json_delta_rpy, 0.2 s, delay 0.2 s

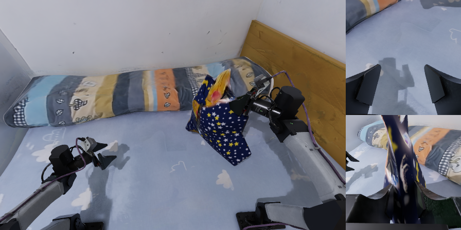R 383 -278 378, 71 71 -5, 69 -70 -19, 37. L 311 297 141, 66 -73 -20, -74 -67 -2, 87. Camera -80 -4 812, 68 -4 -73, -5 -100 0

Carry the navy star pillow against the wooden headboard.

{"right": {"position": {"x": 2.8, "y": -27.6, "z": 0.2}, "rotation": {"roll": 0.2, "pitch": 0.1, "yaw": -2.0}, "grip": 0.00}}
